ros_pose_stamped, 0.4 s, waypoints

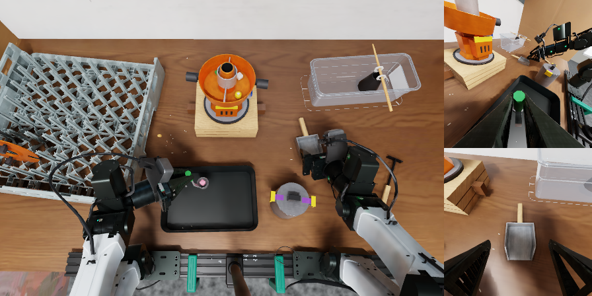R 313 -236 69, 77 16 -62, 20 -98 0, 89. L 215 123 147, 43 -86 -27, -83 -50 25, 14. Camera 64 35 789, 33 1 -94, 1 -100 0
right_pose: {position: {x: 0.3127, y: -0.2359, z: 0.0687}, orientation: {x: -0.895, y: -0.091, z: -0.434, w: 0.044}}
right_gripper: {position: 0.0892}
left_pose: {position: {x: 0.2152, y: 0.1229, z: 0.1466}, orientation: {x: 0.729, y: -0.323, z: 0.468, w: 0.382}}
left_gripper: {position: 0.0141}

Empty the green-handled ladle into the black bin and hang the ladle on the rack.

right_pose: {position: {x: 0.3128, y: -0.2359, z: 0.0688}, orientation: {x: -0.895, y: -0.090, z: -0.434, w: 0.044}}
right_gripper: {position: 0.0899}
left_pose: {position: {x: 0.2115, y: 0.1221, z: 0.1447}, orientation: {x: 0.726, y: -0.323, z: 0.466, w: 0.389}}
left_gripper: {position: 0.0000}
